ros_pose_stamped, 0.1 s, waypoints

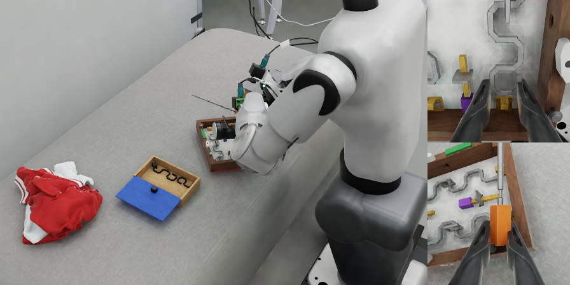R 269 -84 49, 63 61 -48, 59 -78 -20, 12. L 221 2 14, 21 -12 -97, -71 -70 -7, 19. Camera -232 934 895, 38 -67 -64, -87 -50 1
right_pose: {position: {x: 0.2686, y: -0.0839, z: 0.0493}, orientation: {x: -0.831, y: -0.226, z: -0.446, w: 0.243}}
right_gripper: {position: 0.0118}
left_pose: {position: {x: 0.2210, y: 0.0025, z: 0.0136}, orientation: {x: 0.913, y: -0.389, z: 0.122, w: 0.015}}
left_gripper: {position: 0.0189}

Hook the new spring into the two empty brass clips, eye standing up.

right_pose: {position: {x: 0.2680, y: -0.0842, z: 0.0504}, orientation: {x: -0.832, y: -0.226, z: -0.445, w: 0.243}}
right_gripper: {position: 0.0000}
left_pose: {position: {x: 0.2204, y: 0.0044, z: 0.0128}, orientation: {x: 0.914, y: -0.388, z: 0.118, w: 0.013}}
left_gripper: {position: 0.0000}
